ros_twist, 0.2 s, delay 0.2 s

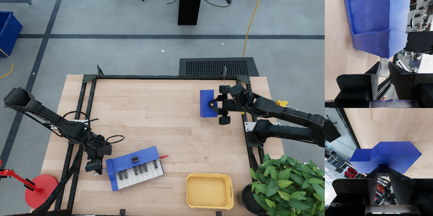R 139 -231 123, 36 65 -67, -87 -2 -49, 22. L -180 308 50, -73 -24 -63, -60 -20 77, 20. Camera -293 -2 1013, 42 2 -91, 1 -100 -2

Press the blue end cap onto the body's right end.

right_twist: {linear: {x: -0.036, y: 0.021, z: 0.000}, angular: {x: -0.10, y: -0.29, z: 0.42}}
right_gripper: {position: 0.011}
left_twist: {linear: {x: 0.000, y: 0.000, z: 0.000}, angular: {x: 0.00, y: 0.00, z: 0.00}}
left_gripper: {position: 0.007}
